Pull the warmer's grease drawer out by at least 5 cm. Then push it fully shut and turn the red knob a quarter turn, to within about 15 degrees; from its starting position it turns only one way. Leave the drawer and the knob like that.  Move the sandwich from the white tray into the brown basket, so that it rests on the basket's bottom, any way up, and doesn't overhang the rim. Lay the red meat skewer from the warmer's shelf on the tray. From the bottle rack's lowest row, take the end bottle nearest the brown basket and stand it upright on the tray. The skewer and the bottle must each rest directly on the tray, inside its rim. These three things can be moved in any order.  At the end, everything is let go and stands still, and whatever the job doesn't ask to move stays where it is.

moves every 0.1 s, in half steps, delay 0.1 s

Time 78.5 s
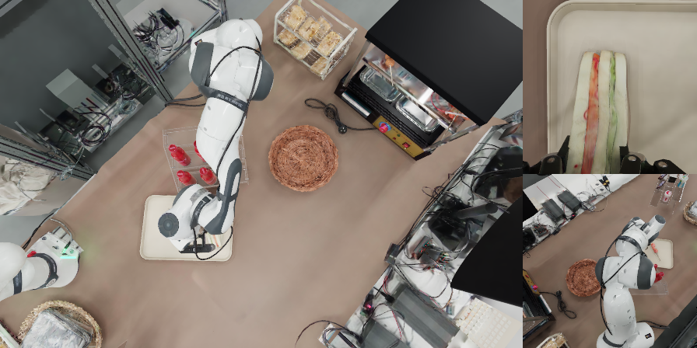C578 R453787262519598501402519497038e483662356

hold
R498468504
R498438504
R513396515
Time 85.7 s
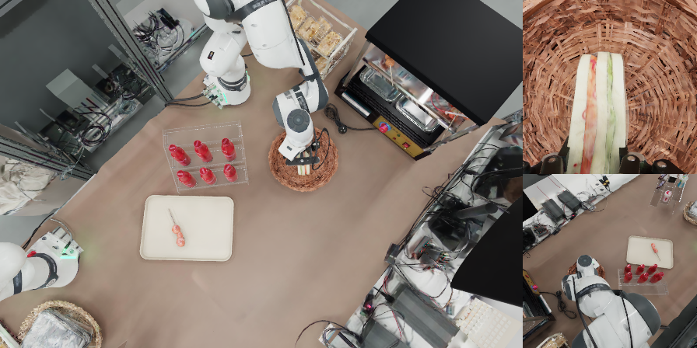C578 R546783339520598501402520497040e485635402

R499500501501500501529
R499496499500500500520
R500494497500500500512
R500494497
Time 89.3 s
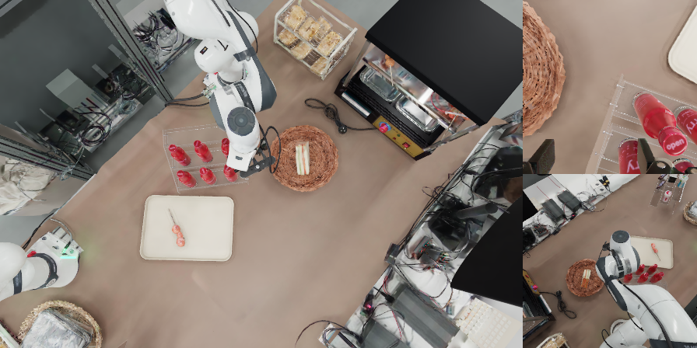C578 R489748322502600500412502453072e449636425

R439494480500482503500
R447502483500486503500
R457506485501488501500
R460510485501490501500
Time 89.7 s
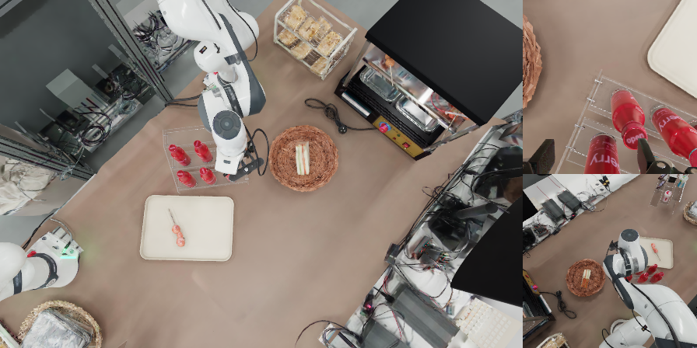C578 R479748319501600500414500448072e448637426

R464510484501490501500
R471510483501490501500
R475510482500492500500
R480510481499492501500
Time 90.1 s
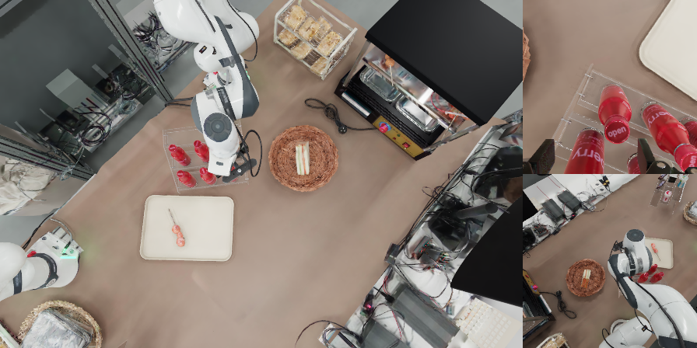C578 R474749318501600501415501447072e447637426

R481510482499492501500
R483510481499492501500
R483510478499494501500
R488508478499494501500
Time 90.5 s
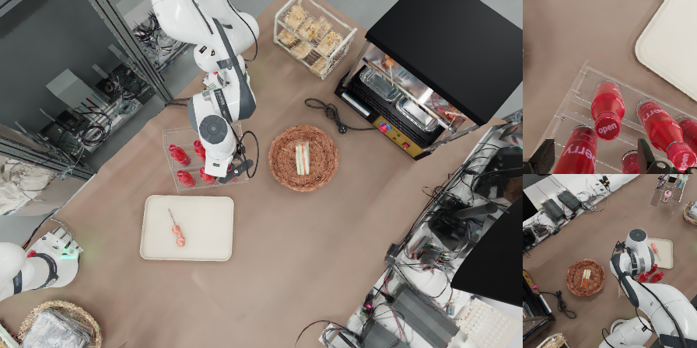C578 R471749318500600501416501446072e448637425

R493506480497494500500
R497506481497494500500
R500504482497494500500
R500504482497494500500
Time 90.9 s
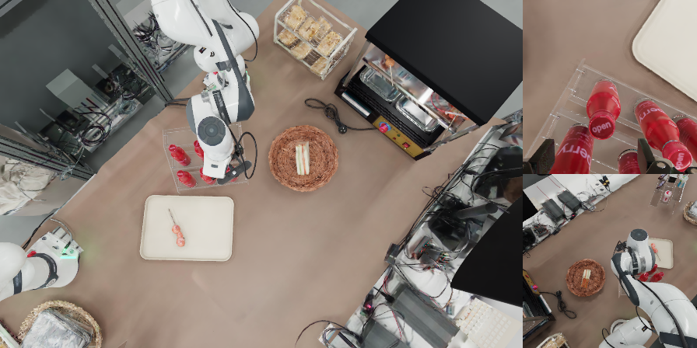C578 R470750318500600502416501446072e448636424

R500504482497494500500
R501504486
R502504490
R503502494
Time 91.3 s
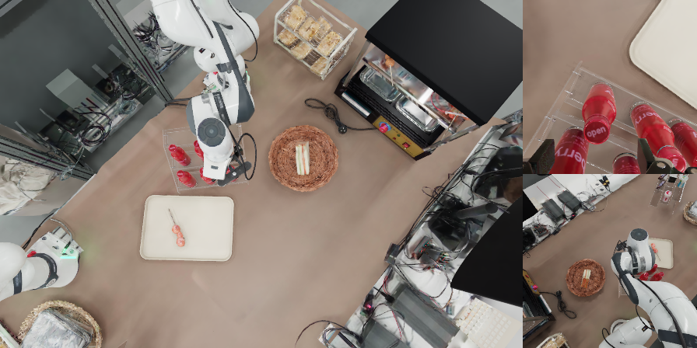C578 R469750316499600501417500444072e449636423

R504500499
R506498500
R506498503
R504498502
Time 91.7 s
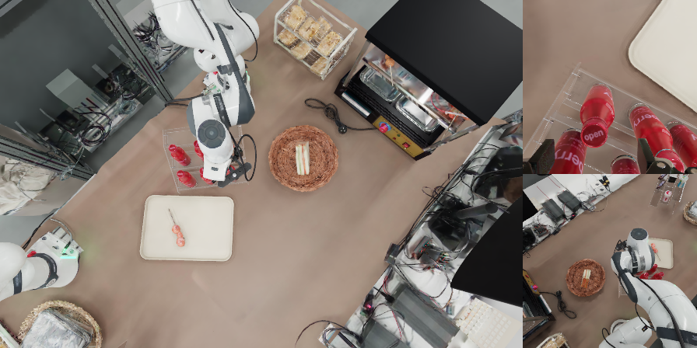C578 R469751315500600501417500444072e450636422

R503498503
hold
hold
hold
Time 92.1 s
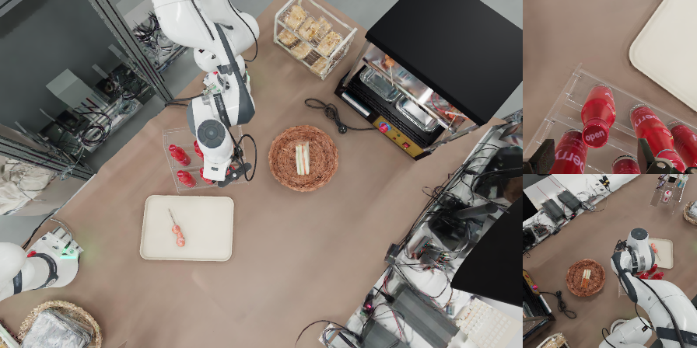C578 R470750315500600501417500444072e450636422

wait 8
R503518503
R506532503
R506534503
R501540499
R499540496
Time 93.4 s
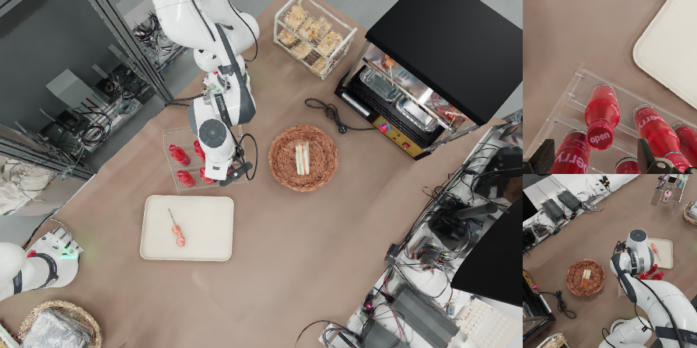C578 R471753316500600501418501443072e450636422

R496540493
R496536493
R498534491
R498532491
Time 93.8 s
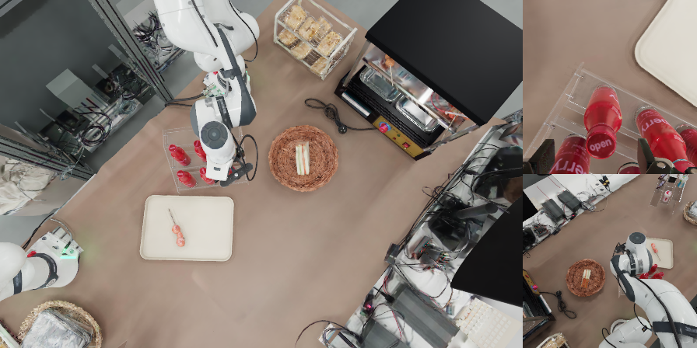C578 R471757317500600501417501444072e452635420

R499532493
R499528493
R499522493
R500516492
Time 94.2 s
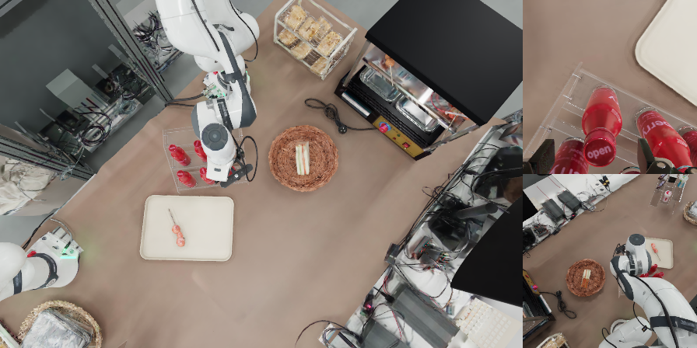C578 R470760317500600501417501444072e453635418

R500514492
R500512492
R502510493
R504508496
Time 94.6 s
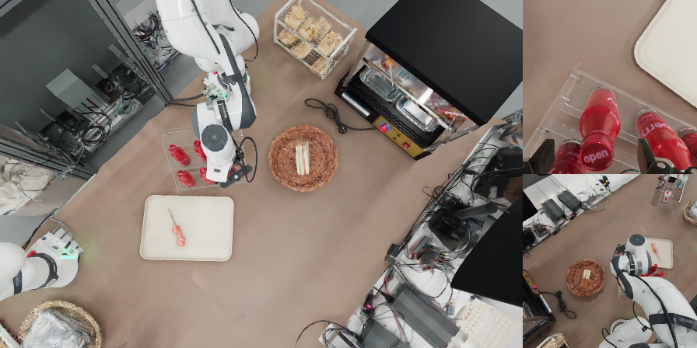C578 R470761316500600501417500444072e453635417

R503504497
hold
hold
R499496499
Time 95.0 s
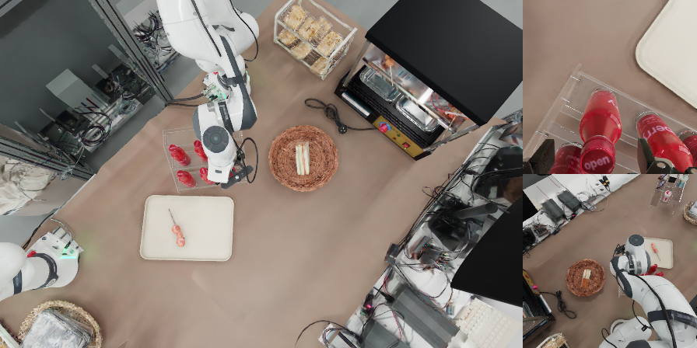C578 R470762316500600501417500444072e454635416

R499496499
R499496499
R499496499
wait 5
R500498503500500500460
R500498503500500500460
R500498503500500500460
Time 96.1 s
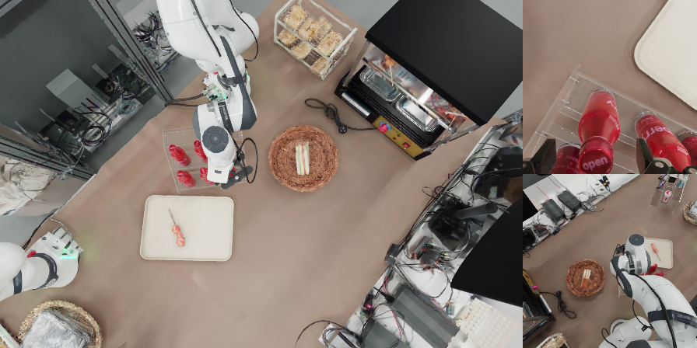C578 R470762315500600500417500444065e454635416

R500498503500500500460
R500498503500500500460
R500498503500500500460
R500500503500500500466
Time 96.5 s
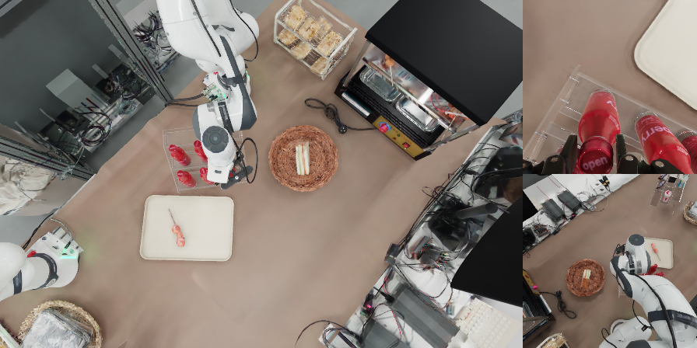C578 R470762315500600500417500444032e454635416

R500500503500500500472
R500500503500500500472
R500500503500500500472
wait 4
R499470501
R499442501
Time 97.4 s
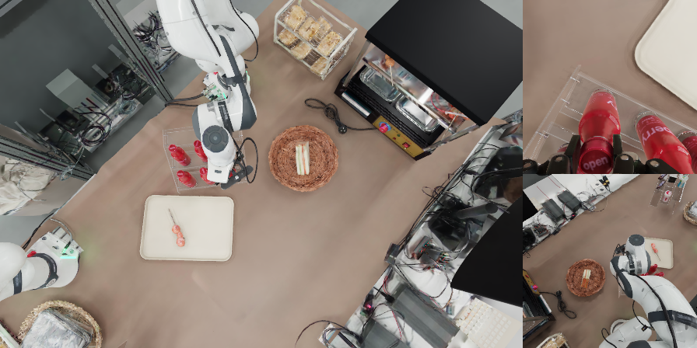C578 R471762315500600500417501444029e453635417

R496402493
R490368482
R477386454
R464416430
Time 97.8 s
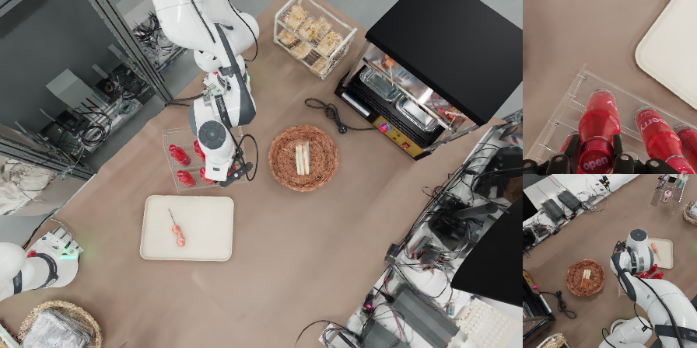C578 R471750315502600501418502443029e450636421

R459452421
R458482411
R460502402505498506490
R461510395505498506490
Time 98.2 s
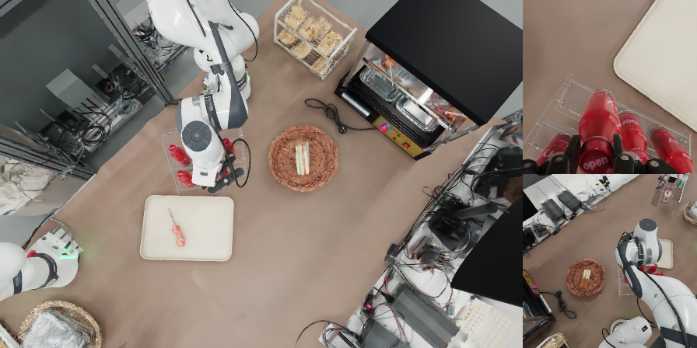C578 R465741307503600498417501444029e451636420

R462512386504498507490
R461512379502498509490
R461510376500498508490
R460516375500498508490
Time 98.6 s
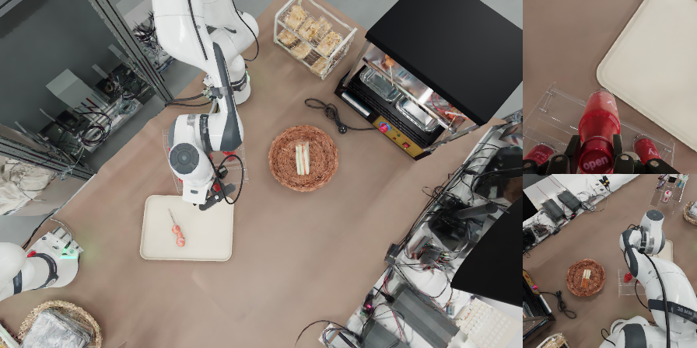C578 R459742295504600501417504444029e460634408

R458522373498498510490
R458526382498498510490
R465546402499498511490
R471558423499498511490
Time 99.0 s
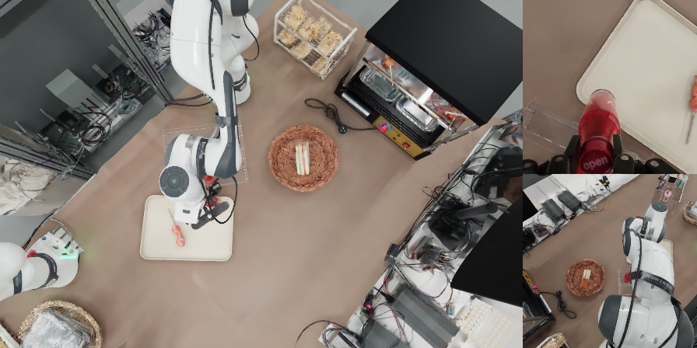C578 R455744282504600500417504444029e471636394

R476564441500498508490
R484550452498498507490
R488544460497498506490
R492536464497498506490
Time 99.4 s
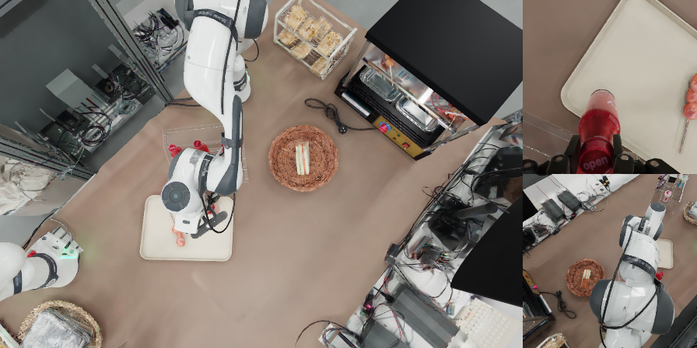C578 R452752278502600502417503445029e478640384

R495534467496498504490
R496530469496498504490
R497530470494498503490
R497528470494498503490
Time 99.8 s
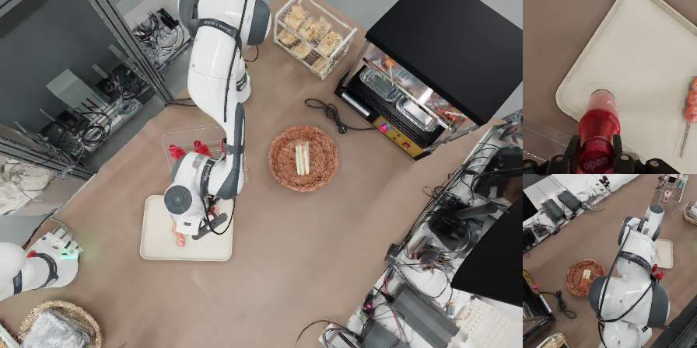C578 R452756277501600503417503444029e480642381

R497530473494498503490
R497530476496498504490
R497526476496498504490
R498522477494498503490
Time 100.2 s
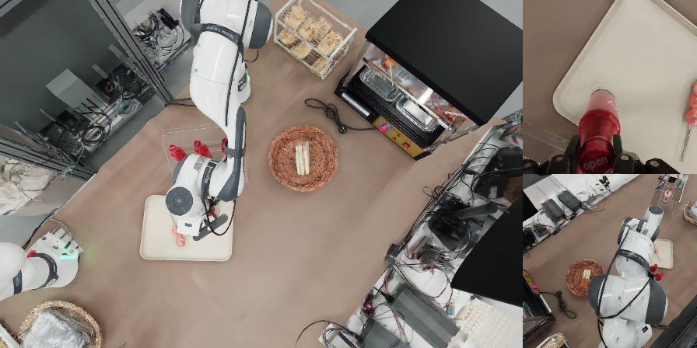C578 R451759276501600503417502444029e481643380

R498516477494498503490
R498514477494498503490
R497512479494498503490
R498512480
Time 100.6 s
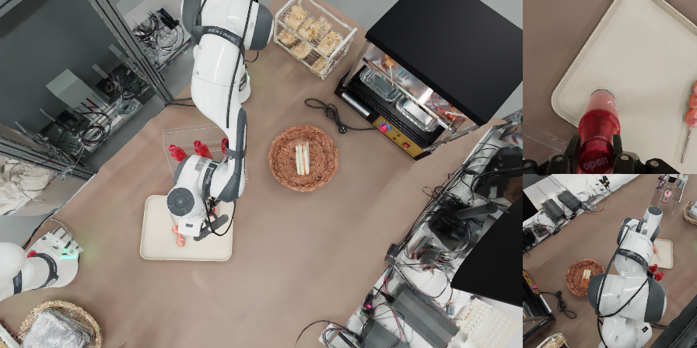C578 R451760276501600502417502444029e482643379

R498512483
R498508489
R499504493
R499500496
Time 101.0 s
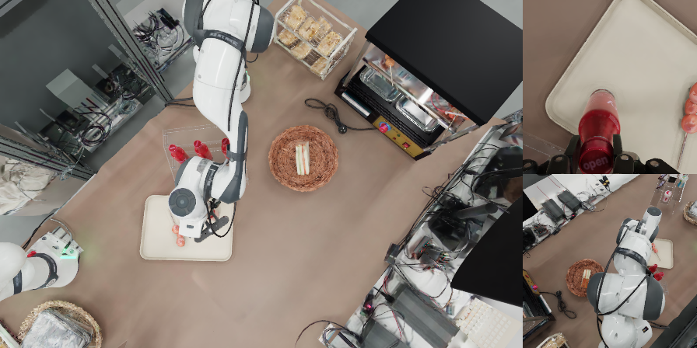C578 R451761274500600500418500443029e482644378

hold
hold
hold
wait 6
R501500501501500499540
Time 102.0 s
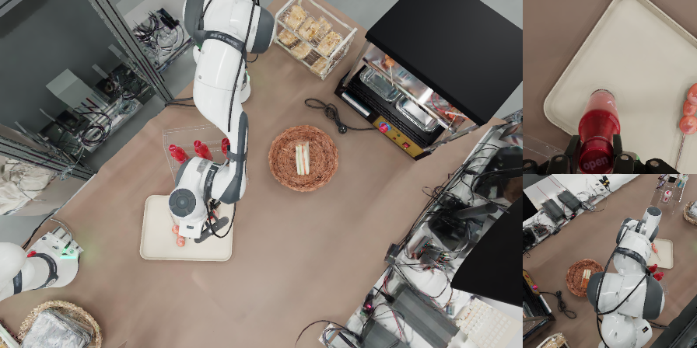C578 R451761273499600500418500443029e483644378

R501500501501500499540
R501500501501500499540
R500500503501500499540
R501502507503500500532
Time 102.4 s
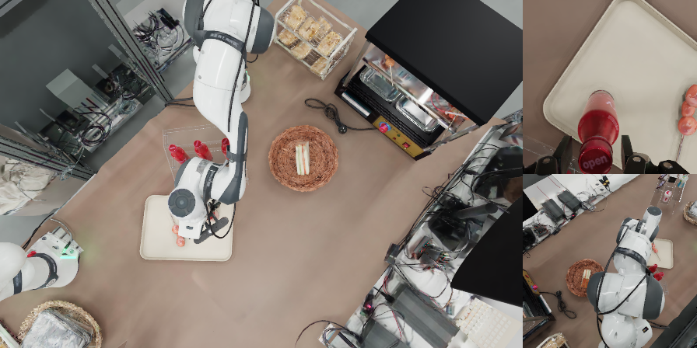C578 R451761273500600499418499443048e483644378

R501504507503500500524
R501504507503500500516
R501504507503500500507
R501502507
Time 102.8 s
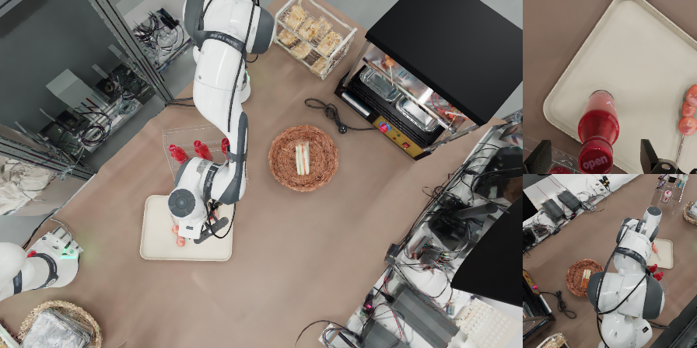C578 R451761273500600500418500443076e483644377

R501500504
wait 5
R500474500
R500450500
R501414510
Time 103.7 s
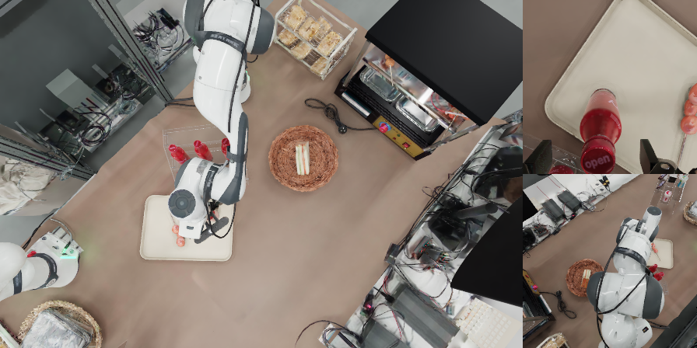C578 R451761273500600501418500443076e482644378

R500386518
R505372538
R510368553
R512406546
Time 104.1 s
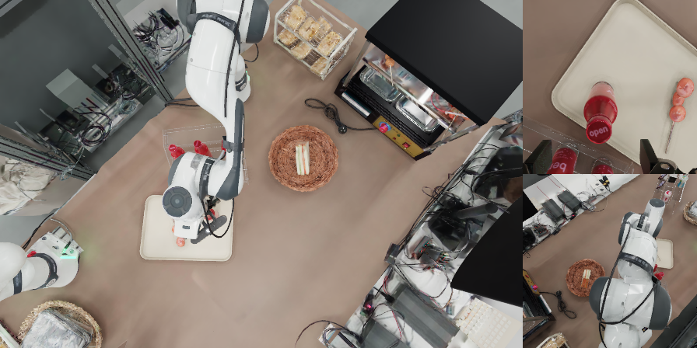C578 R451747275498600501418499442076e478641384

R512446535
R509482525
R506504519
R505510514
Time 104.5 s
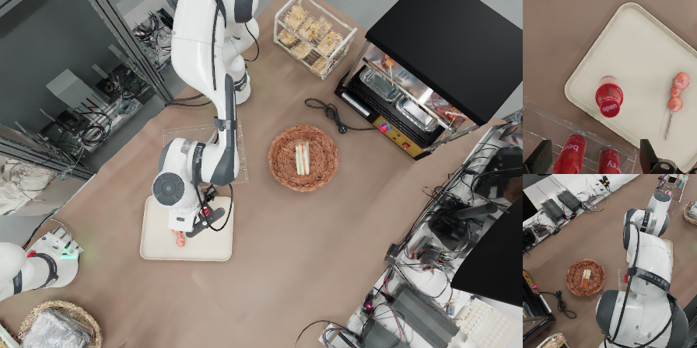C578 R452736278501600500418501443076e472637392

R504508510
R503504506
hold
hold
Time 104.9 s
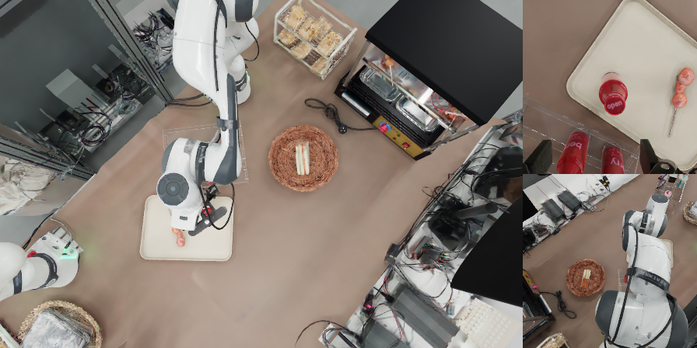C578 R452738280499600502418501443076e472637392

R499496499
R500498497
R502500496
R500502494
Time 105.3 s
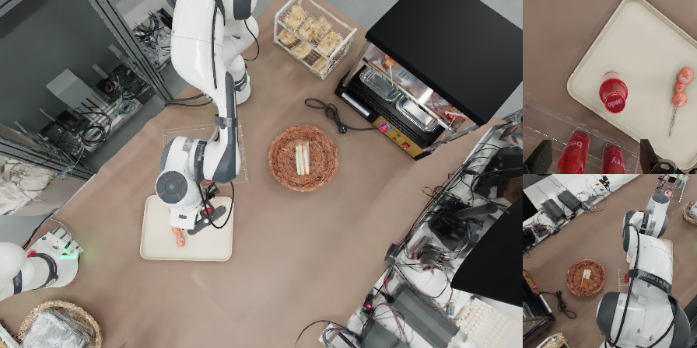C578 R452737280500600501417501444076e472636393

R499502496
hold
hold
hold
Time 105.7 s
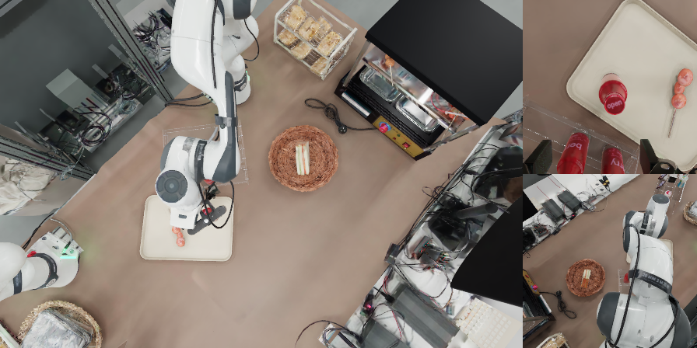C578 R452737280500600500417500444076e471636394

hold
hold
hold
hold
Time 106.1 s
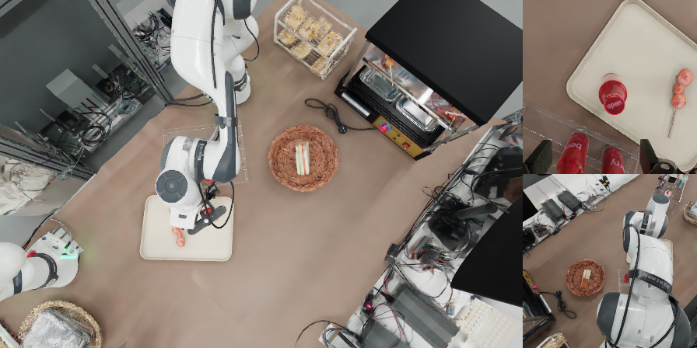C578 R452737280500600500417500444076e471636394

hold
hold
hold
hold
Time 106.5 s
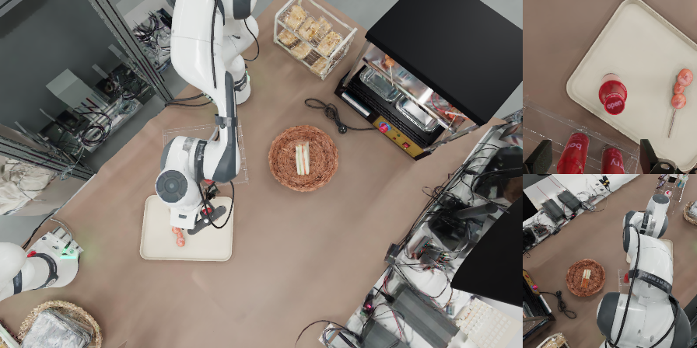C578 R452737280500600500417500444076e471636394

hold
hold
hold
hold
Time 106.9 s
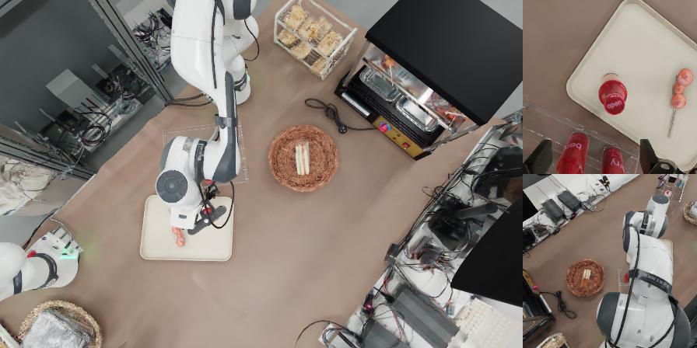C578 R452737280500600500417500444076e472636393

done
